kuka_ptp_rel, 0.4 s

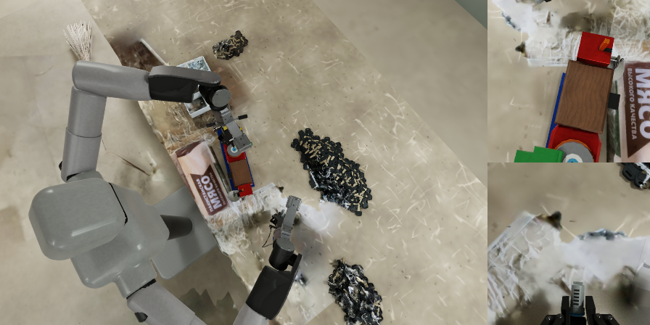R joints 84 71 -84 -100 77 62 13, 487 -272 62, 38 28 -88, 57 -82 -2, 16. L joints -128 24 127 -77 -66 28 -69, 475 55 180, -1 -33 -94, -100 7 -1, 0. Camera 336 -203 1046, 15 20 -97, 83 -56 1

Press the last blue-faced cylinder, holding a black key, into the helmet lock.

R: PTP_REL {A1 6.83, A2 3.71, A3 -3.26, A4 -8.72, A5 -20.40, A6 -6.28, A7 28.83}
R: GRIP(0.0)
